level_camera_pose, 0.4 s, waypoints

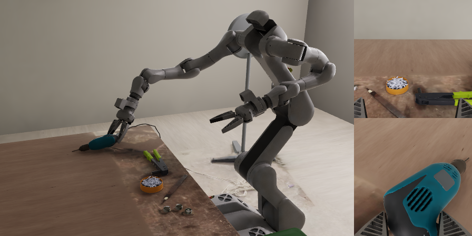R -334 787 1841, -40 74 -54, -80 0 60, 70. L 184 618 1595, -89 34 -30, -32 0 95, 119. Camera 840, 0 34 94, 100 0 0
R416697710460574446420500560070 L546655649411534470468500595119

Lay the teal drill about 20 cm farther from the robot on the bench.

R417698710460574446420500560115
